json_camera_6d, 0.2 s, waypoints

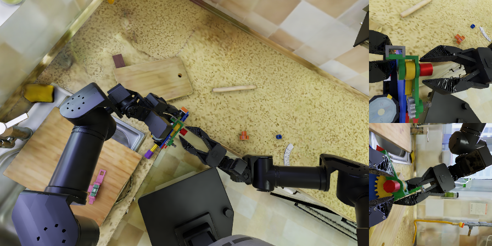R 0 36 685, -79 -61 1, 60 -77 21, 36. L -31 -23 708, 52 16 84, -59 77 22, 6. Camera 799, 14 -19 -97
{"right": {"position": [0.000, 0.036, 0.685], "rotation": [0.116, -0.173, -0.978, 0.598, -0.775, 0.208], "gripper": 0.036}, "left": {"position": [-0.031, -0.023, 0.708], "rotation": [0.618, 0.613, -0.493, -0.593, 0.774, 0.219], "gripper": 0.006}}

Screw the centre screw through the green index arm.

{"right": {"position": [0.000, 0.034, 0.682], "rotation": [-0.029, 0.029, -0.999, 0.610, -0.791, -0.041], "gripper": 0.037}, "left": {"position": [-0.031, -0.023, 0.708], "rotation": [0.619, 0.612, -0.492, -0.593, 0.775, 0.218], "gripper": 0.000}}
